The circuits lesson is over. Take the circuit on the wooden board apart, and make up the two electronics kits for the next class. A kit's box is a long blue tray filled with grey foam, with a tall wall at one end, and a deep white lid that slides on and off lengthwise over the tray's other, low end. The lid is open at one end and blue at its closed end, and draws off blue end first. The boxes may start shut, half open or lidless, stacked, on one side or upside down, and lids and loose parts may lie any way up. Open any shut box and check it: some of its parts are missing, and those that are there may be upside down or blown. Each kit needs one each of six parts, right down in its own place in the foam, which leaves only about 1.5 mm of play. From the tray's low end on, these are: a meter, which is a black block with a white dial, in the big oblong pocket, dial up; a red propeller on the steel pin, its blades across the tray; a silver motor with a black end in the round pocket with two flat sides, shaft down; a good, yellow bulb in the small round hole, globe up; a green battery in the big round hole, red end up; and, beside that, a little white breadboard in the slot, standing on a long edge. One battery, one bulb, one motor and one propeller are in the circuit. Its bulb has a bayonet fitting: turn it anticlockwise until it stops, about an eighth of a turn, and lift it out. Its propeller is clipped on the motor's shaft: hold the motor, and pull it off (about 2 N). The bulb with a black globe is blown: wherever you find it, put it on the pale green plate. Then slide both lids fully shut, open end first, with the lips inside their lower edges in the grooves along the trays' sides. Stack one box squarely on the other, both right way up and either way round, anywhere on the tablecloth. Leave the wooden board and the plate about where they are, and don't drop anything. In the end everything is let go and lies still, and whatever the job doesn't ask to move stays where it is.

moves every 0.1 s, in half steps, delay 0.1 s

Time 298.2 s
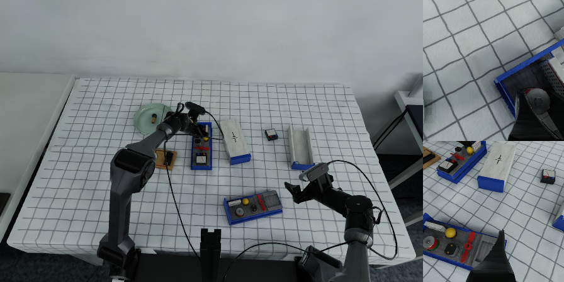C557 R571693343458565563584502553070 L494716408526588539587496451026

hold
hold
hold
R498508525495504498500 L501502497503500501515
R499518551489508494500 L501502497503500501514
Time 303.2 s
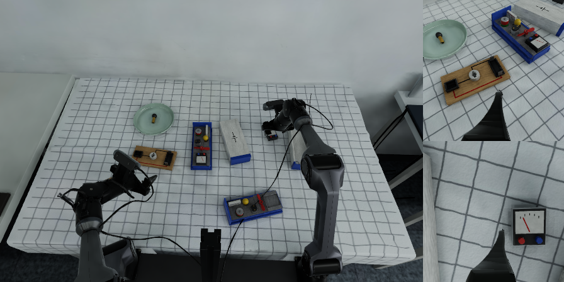C557 R570725412491597521597504524070 L453687344543565563582500443069

L506504493
L506504495
L507504497
L505504497
L505504497
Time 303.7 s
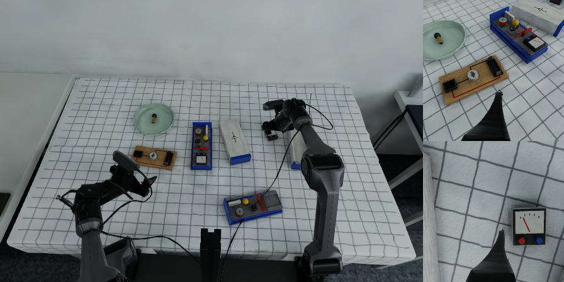C557 R570725412491597521597504524070 L454687343544564562582500442069

L504504498
hold
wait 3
R499512503
R499522503
R499522503
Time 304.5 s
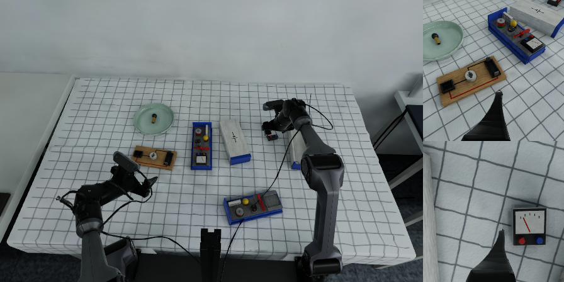C557 R570726412491597521597504524070 L454687343545564562581499442069

R499522507
R499522507
R499524507
R499518507
R499518507
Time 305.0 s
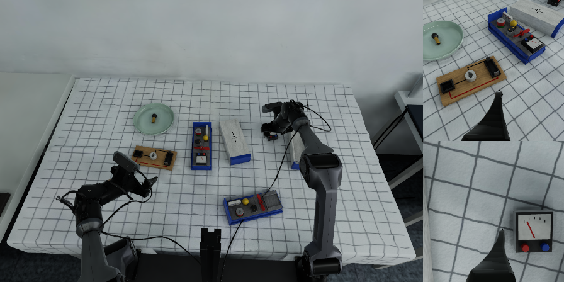C557 R570729412491597520597504524070 L454687343545564562581499442069

R499518507
R499518507
R498514505
R500508504
R500504504503498501494
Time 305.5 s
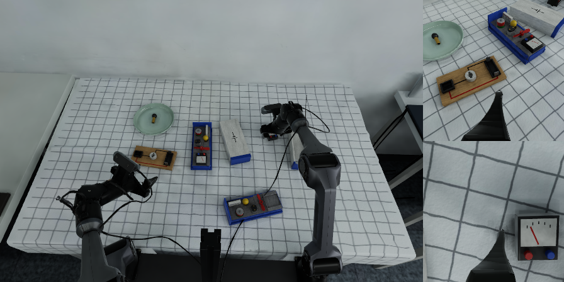C557 R570732413491598520597504524070 L454687343545564562581499442069

R499504503502498499494
R499504503502500499488
R499504503503500501488
R501504502502500499488
R502502499500500500488
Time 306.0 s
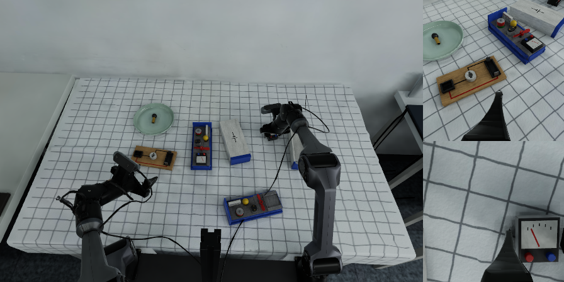C557 R569732413491597521597504524051 L454687343545564562581499442069

R502500499500500500488
R502500499500500500488
R502500499500500500488
R502500499500500500494
R500500500500500500494
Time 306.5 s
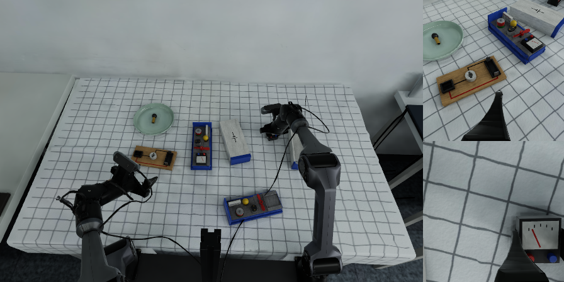C557 R569732413491597521597503524042 L454687343545564562581499442069

R500500500500500500494
R500500500500500500504
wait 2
R500484500
R499468498
R498448490500494500500
R498426486500490500500
R494414463500476500500
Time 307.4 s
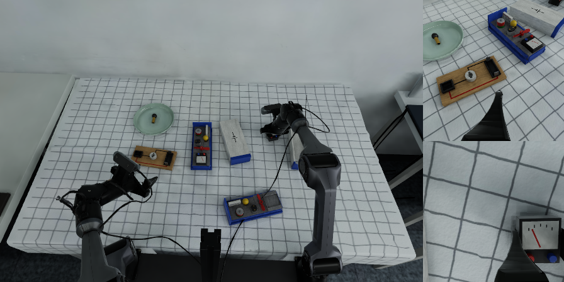C557 R569730412491598519597504525042 L454687343545564562581499442069

R489416443500462500500
R485432425497454499500
R484450417496452500500
R485464415496452500500
R486468412496452500500
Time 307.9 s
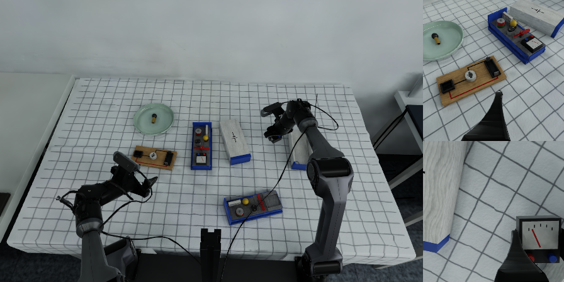C557 R567717397487598514584503554042 L454687343545564562581499442069

R484472413496452500500
R484474413496452500500
R482476414496450500500
R483480411495450503500
R481482412495450503500
